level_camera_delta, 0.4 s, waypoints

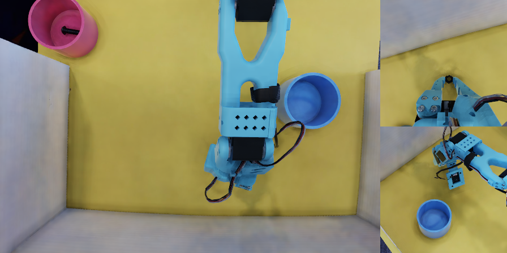R 60 414 -93, 0 93 -37, -96 11 26, 12. Camera 446, -1 100 -4, 100 1 0

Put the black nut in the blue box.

R507483507501505498488
